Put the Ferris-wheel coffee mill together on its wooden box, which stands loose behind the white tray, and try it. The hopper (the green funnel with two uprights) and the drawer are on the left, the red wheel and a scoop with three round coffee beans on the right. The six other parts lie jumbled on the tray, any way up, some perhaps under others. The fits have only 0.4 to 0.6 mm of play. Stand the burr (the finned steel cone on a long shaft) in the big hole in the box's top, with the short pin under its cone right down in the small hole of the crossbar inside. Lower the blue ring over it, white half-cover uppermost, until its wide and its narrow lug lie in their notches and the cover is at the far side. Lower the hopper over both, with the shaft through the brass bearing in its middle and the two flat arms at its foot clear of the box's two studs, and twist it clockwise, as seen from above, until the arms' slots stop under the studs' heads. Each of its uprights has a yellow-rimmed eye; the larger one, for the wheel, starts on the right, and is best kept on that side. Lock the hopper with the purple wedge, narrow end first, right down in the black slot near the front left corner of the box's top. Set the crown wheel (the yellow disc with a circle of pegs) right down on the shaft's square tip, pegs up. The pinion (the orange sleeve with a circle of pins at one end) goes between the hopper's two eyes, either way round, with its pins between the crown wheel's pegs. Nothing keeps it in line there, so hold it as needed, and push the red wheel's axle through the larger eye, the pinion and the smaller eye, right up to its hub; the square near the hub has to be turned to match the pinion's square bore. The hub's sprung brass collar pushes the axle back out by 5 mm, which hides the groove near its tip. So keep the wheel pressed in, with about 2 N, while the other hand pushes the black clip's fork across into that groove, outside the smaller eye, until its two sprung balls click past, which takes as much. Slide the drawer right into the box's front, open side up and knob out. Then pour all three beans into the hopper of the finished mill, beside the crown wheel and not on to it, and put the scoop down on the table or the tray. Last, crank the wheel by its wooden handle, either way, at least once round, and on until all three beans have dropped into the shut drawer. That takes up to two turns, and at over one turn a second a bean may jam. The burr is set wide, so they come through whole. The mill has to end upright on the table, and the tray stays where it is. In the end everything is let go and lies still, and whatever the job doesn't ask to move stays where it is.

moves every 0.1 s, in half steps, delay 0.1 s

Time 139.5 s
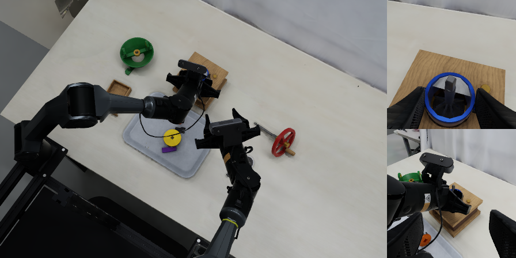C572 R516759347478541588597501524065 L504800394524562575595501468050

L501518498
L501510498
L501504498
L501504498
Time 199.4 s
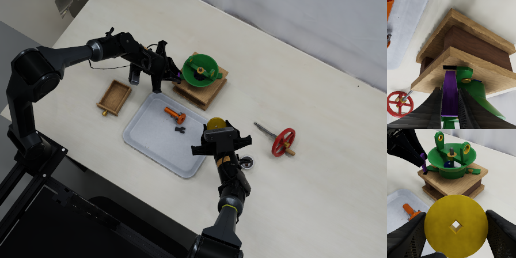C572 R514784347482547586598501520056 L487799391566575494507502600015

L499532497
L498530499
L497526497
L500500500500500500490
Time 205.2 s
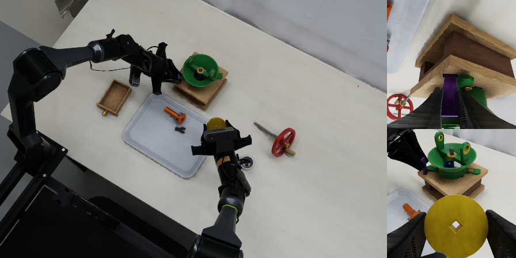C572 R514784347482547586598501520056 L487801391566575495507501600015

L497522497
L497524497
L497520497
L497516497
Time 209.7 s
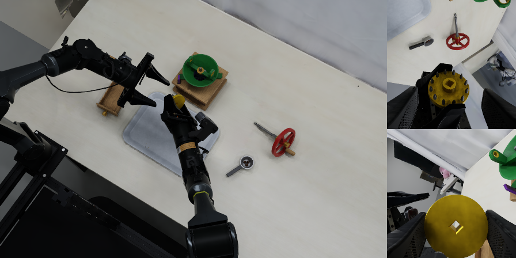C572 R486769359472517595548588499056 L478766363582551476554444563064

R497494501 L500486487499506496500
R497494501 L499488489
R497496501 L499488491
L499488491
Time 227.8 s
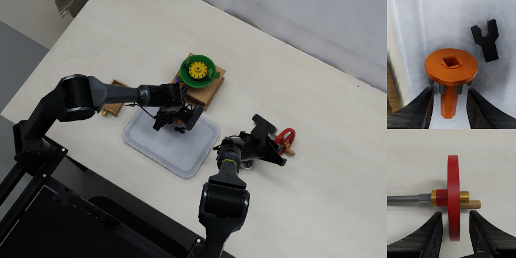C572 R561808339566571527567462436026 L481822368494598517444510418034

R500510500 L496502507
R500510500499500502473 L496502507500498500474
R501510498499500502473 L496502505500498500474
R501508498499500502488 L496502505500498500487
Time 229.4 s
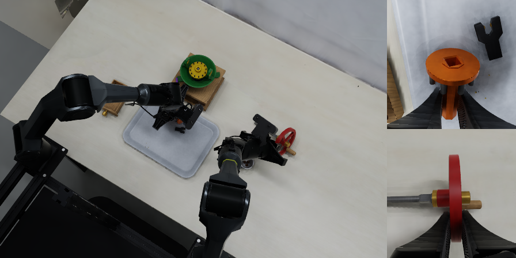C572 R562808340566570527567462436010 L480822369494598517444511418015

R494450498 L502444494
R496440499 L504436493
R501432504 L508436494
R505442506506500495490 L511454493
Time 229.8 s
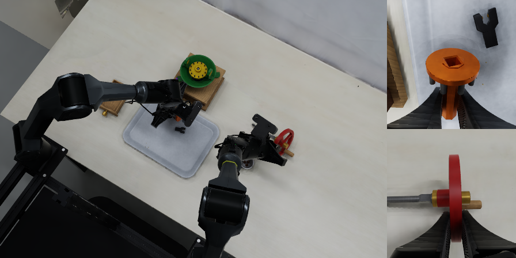C572 R560805339563573526569463438010 L479817370492598517445510417015

R507456504506502495490 L513468493
R508464502504502493490 L513476493
R510468503504502493490 L514480494
R510468503504502493490 L514480494
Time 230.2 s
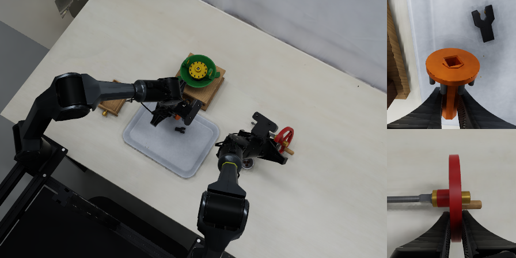C572 R560803339562574526570464438010 L479815370492598517445510417015

R510468503504502493490 L512482495
R510472503504502495490 L506490495
R506482500 L500498494
R503492499 L499500496
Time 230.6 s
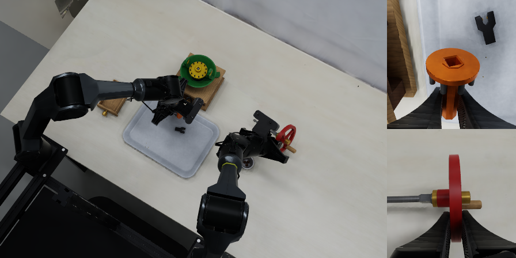C572 R561800340564572528569464437010 L480812370495598517445511417015

L499502496
hold
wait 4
R480490523503496509490 L492488500499488497490
R463482545507490519490 L484476497498476493490
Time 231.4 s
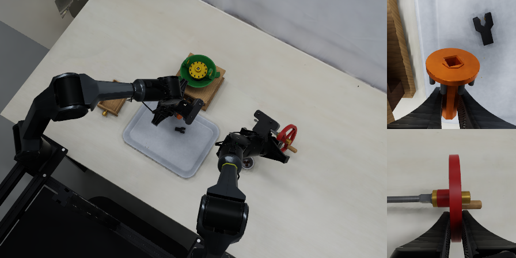C572 R561799339564572527568464436010 L480812369495598517445511417015

R453476557510486522490 L480472496499472491490
R442472566514482523490 L476472497499468491490
R436470570516478524490 L475474499499466491490
R436466572516478524490 L477474499497466489490
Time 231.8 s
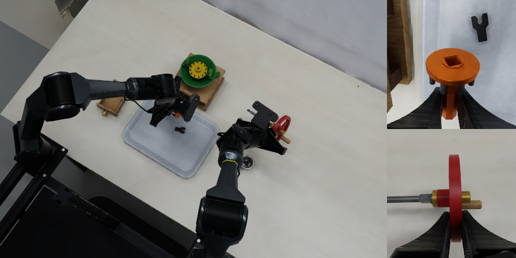C572 R556795346555577532573474437010 L478807368497599516456513411015

R435460574518476522490 L477474501497466489490
R435454574521476519490 L477474501497464489490
R438450573524474518490 L477476501497466489490
R433450574524476516490 L481476500496460486490
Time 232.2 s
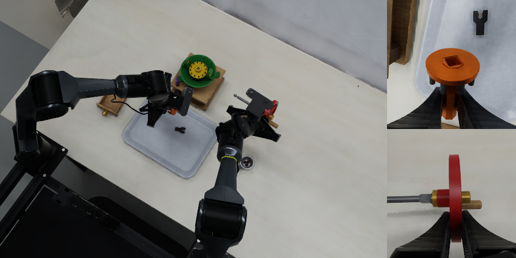C572 R548789355543580542581487442010 L474802367499599514473514405015

R431448575523476513490 L486474504496456484490
R447462557518482510490 L494484505498466487490
R460476542513488506490 L503488509496464486490
R465488531510490503490 L511492512496460486490
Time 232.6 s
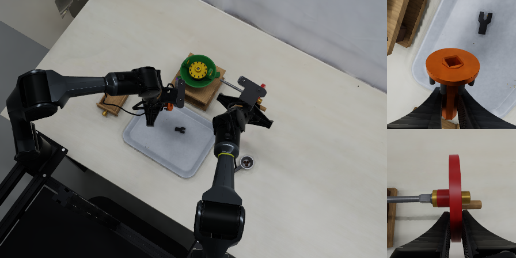C572 R540783364534578552586497449010 L472798366502599513493513401015

R476494524508494500490 L516490515495454484490
R481496521506494500490 L520486517495452482490
R486496519506494500490 L526482518494450479490
R488498517504494499490 L526480518494450479490
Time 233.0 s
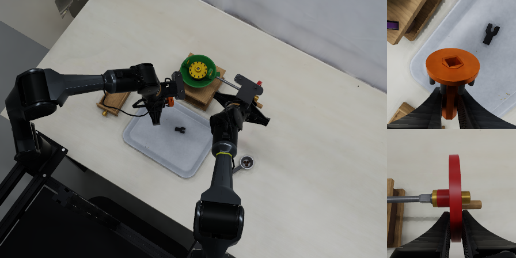C572 R538782365533578554586499449010 L473797367505599511517510402015

R490498518504494499490 L526478518494450479490
R490498518504494499490 L526478518494450479490
R491498514504494499490 L527478521494450479490
R493496510 L527478521492450479490
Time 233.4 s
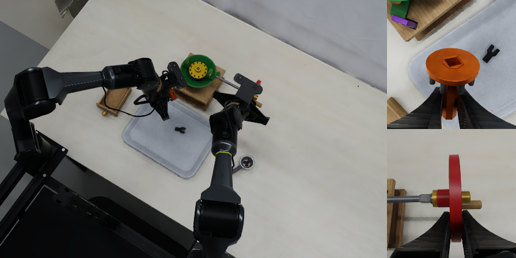C572 R537782366532578554587499450010 L475795368510599509542504410015

R496496507 L525476520491450481490
L525476520491450481490
L525476520491450481490
L525476522491450481490
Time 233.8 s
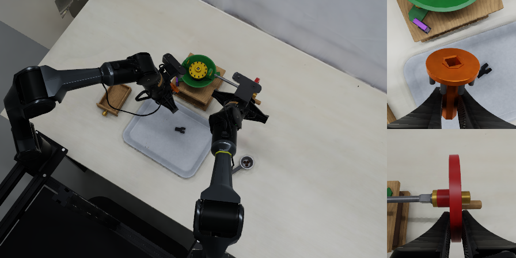C572 R537782367531577556587500451010 L478792370515599508565496424015

L525474522489450480490
L525474522490450478490
L525474522490450478490
L525474522489450480490
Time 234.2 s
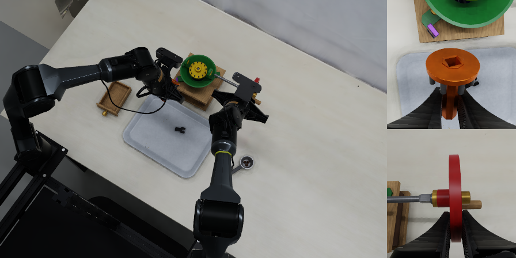C572 R537782367531577556587500451010 L480789372520598506582487444015

L524472524489450480490
L524472524488450479490
L523472526488452479490
L523470526488452479490
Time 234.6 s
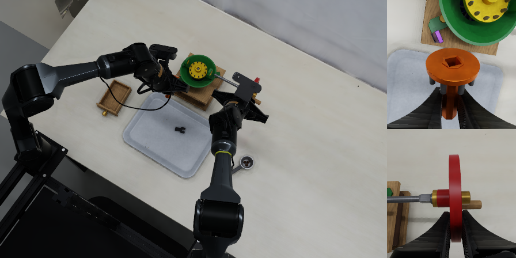C572 R537782367531577556587500451010 L483786374526597506592478468015

L523470526488452479490
L523470526486452479490
L523470526485452481490
L521468525485452481490
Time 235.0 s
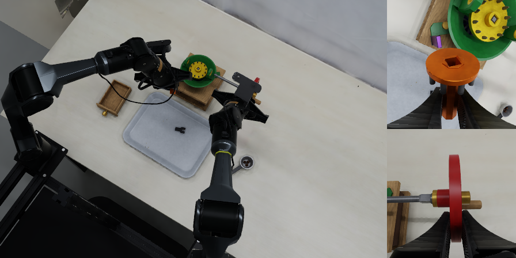C572 R537782367531577556587500451010 L485783376531595505595469495015

L521468525485452481490
L520470525483452480490
L521468527484452478490
L521466527484452478490
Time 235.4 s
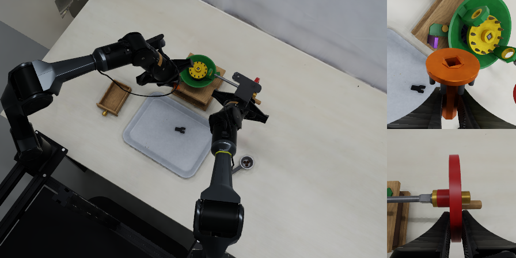C572 R537782367531577556587500452010 L487780379536593505591463522015

L522466530483454480490
L526468531483454480490
L537476537481454480490
L548488542481454480490
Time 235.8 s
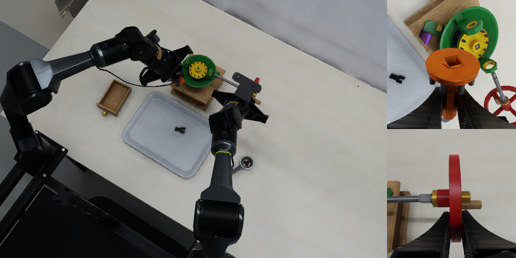C572 R537782367531577556587500452010 L490775381543590506579459547015

L559502547479454481490
L561510548480456483490
L544508539485468487490
L539508535487472488490
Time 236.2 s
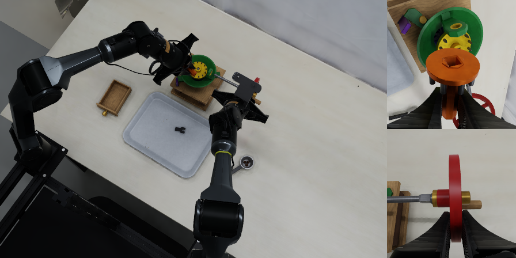C572 R537782367531577556587500452010 L497775386549587507562460568015

L536508534489476488490
L536508534489476488490
L530508532490478491490
L525508529494482492490
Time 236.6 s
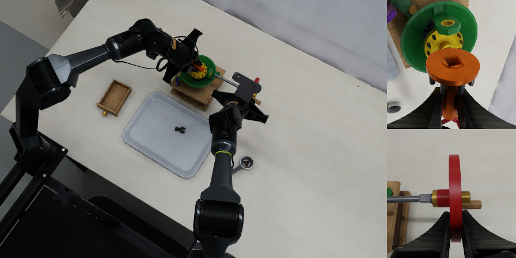C572 R537782367531577556587500452010 L502776390551586507552463577015

L520512525496484492490
L518514524498488493490
L518516524498488493490
L516518522495488494490
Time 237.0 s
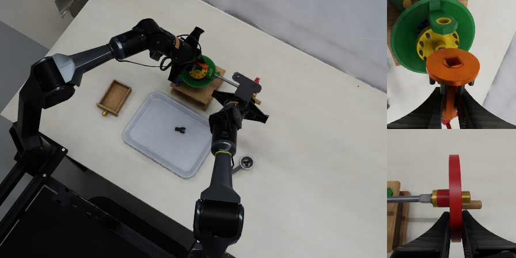C572 R537782367531577556587500452010 L504778391553585508546464581015

L514512521497490495490
L511508518499492496490
L509502518501494496490
L507502517501496496490
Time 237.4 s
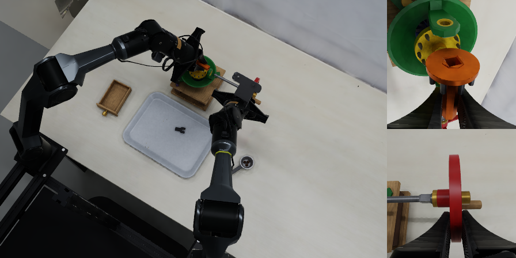C572 R537782367531577556587500452010 L505779392553584507543465583015

L507502517
L505502516
L504502514
L503500509
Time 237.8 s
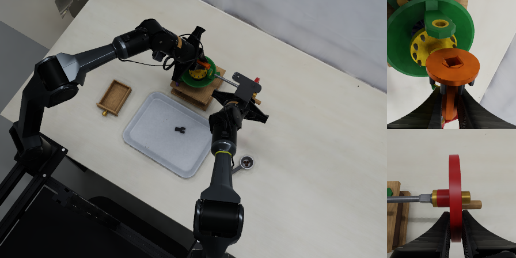C572 R537782367531577556587500452010 L506780393554584508542465584015

L503500505
hold
hold
hold
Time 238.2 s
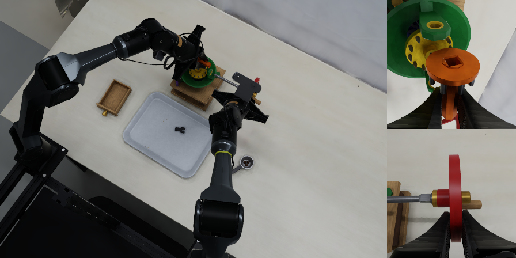C572 R537782367531577556587500452010 L506780394554584509541464584015

L500506500
L500512500
L500516500
L497516497
L495514496
L495510496
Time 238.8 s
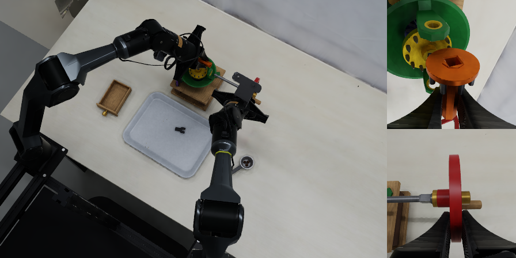C572 R537782367531577556587500452010 L507780394555583509540464584015

L497508497
L497508497
L497508497
L497508497
L497506497
L499504497
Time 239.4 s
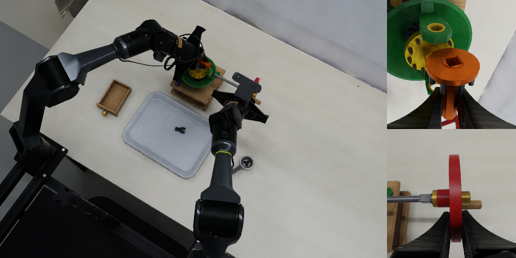C572 R537782367531577556587500452010 L506781394555583509541464584015

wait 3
L500504500
L501510498
L503514499
L503514499
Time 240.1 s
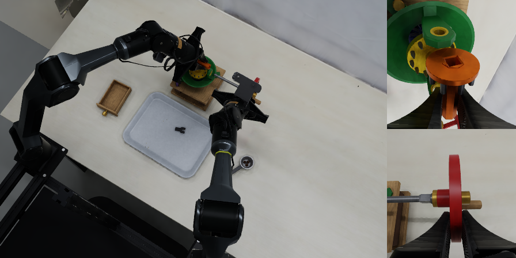C572 R537782367531577556587500452010 L506782394554584509541465584015

L500508500
L499504502
L494500505501498498490
L492498506
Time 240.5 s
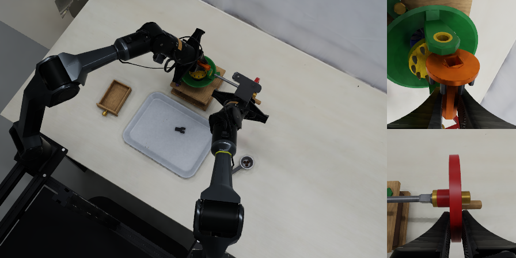C572 R537782367531577556587500452010 L506784394554584509541465584015

L492496506
L494494506
L495496503504500501490
L497498503505500504490
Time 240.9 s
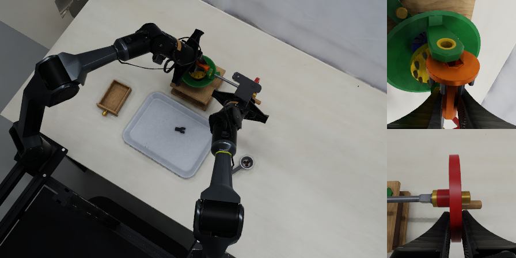C572 R537782367531577556587500452010 L505785394554584509541465584015

L497504501506500508490
L497508501507498511490
L499510502509498513490
L500514500508498515490
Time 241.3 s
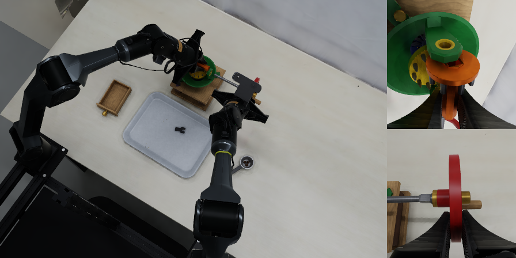C572 R537782367531577556587500452010 L505786395552585511542463583015

L499516497505500512490
L497514495503500509490
L498510493502500507490
L498506493
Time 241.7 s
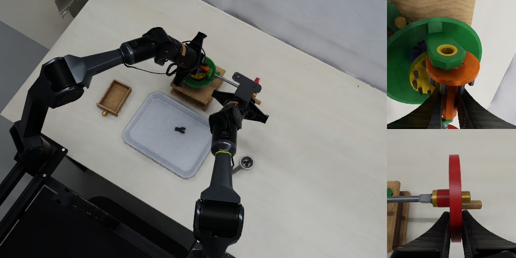C572 R537782367531577556587500452010 L506789395547587514544463582015

L498504493
L498504493
L498504493
L498504493
L498504493
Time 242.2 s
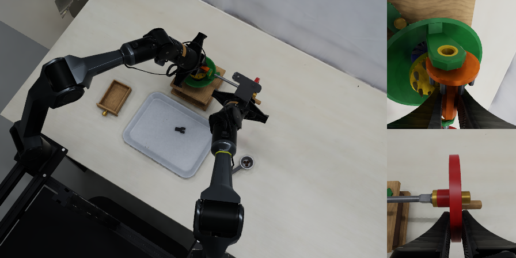C572 R537782367531577556587500452010 L506789395547587515544463582015

L498504493
L498502493
L498502493
L499502496
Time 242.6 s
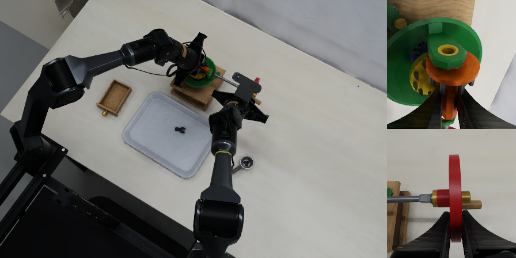C572 R537782367531577556587500452010 L506789394546587515544462582015

hold
hold
hold
hold
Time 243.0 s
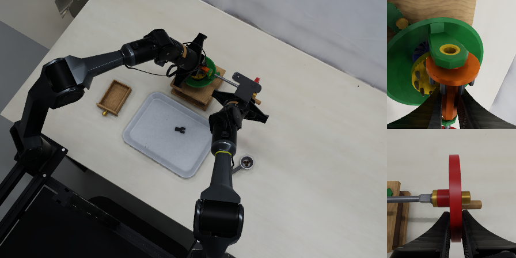C572 R537782367531577556587500452010 L506789394546588515544463582015

hold
L500498500510500495490
L501496498521500488490
L501498498520500489490
L500500500513500491490
L499504502497498501490
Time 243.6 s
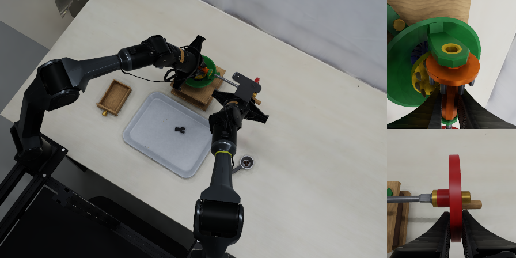C572 R537782367531577556587500452010 L505789394549584521543455578015

L497508501486498506490
L497508501482498509490
L497510503483498507490
L497508503488500505490
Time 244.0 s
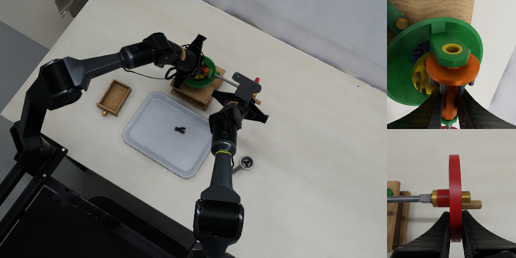C572 R537782367531577556587500452010 L505789394547587518544460581015

L497508501493500502490
L497508501
L497508501
L497508501
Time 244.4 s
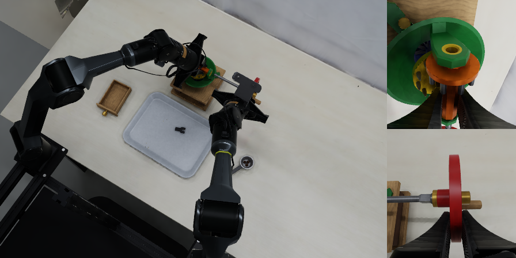C572 R537782367531577556587500452010 L505789394546588515544463582015

L497508501
L497506501
L497506501
L497506501
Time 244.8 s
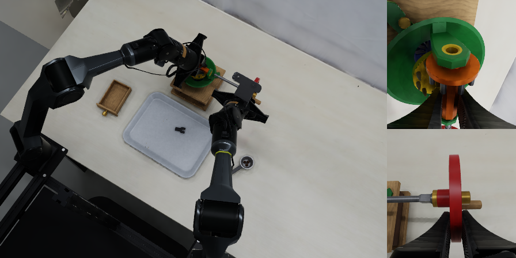C572 R537782367531577556587500452010 L505789394546588514544464582015

L497506501
L497506501
L497506501
L497506501
L497506501
L497506501
L497504501
L497504501
L498504499
L498504499
L498504499
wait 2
L500500500489500507490
L498494499477500514490
L501496496485500508490
L502498494500502500490
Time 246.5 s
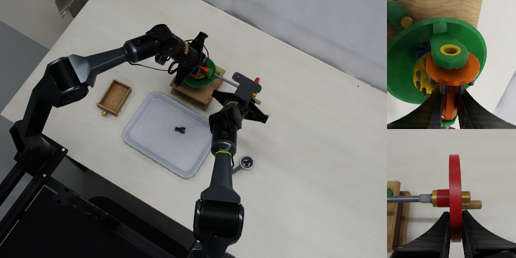C572 R537782367531577556587500452010 L506789394543590509545471585015

L499500496513502493490
L501500496518502491490
L501500496514502496490
L501500496509502499490
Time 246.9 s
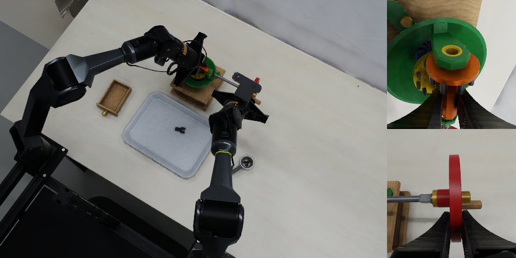C572 R537782367531577556587500452010 L505789394546588512544466583015

L501502496
L499502496
L499502496
L501502496
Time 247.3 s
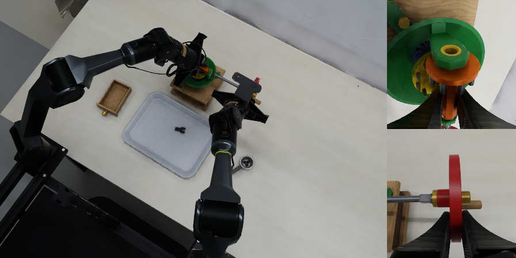C572 R537782367531577556587500452010 L505789394546588514544464582015

L501502496
L499502496
L501498496512500495490
L501494496523500488490
L503494499522500490490
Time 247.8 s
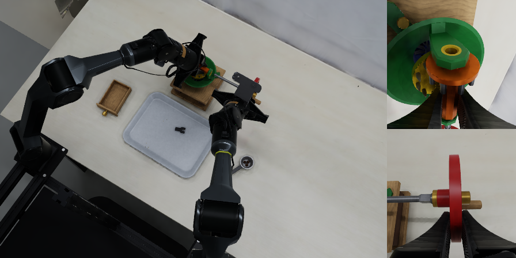C572 R537782367531577556587500452010 L505789394548586516543461581015

L502496501515500492490
L502498501499500502490
L500502500487500509490
L500502500484500510490
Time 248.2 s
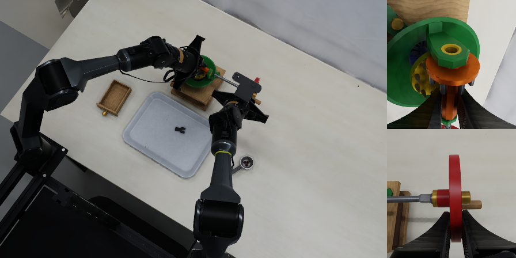C572 R537782367531577556587500452010 L505789394550584521542455579015

L501502498485500508490
L499504497490500505490
hold
hold
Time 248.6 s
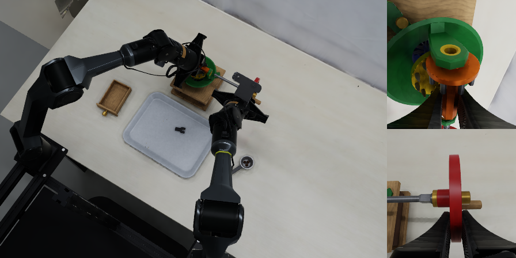C572 R537782367531577556587500452010 L506789394547587515543462582015

hold
hold
L501496498487502509490
L501492498476502516490
L499494496484502510490
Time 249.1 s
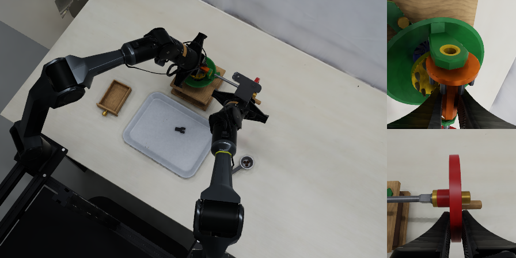C572 R537782367531577556587500452010 L506789394545589512544467583015

L500496494500502500490
L501498496513502493490
L501500496519502491490
L501500496514502494490
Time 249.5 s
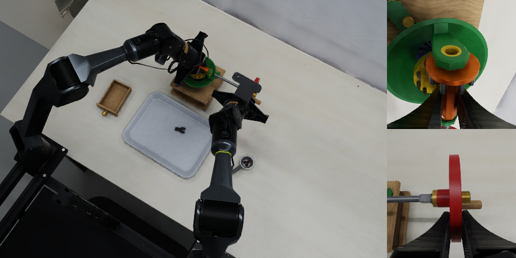C572 R537782367531577556587500452010 L505789394544589510544469584015

L501500496509500497490
hold
hold
hold
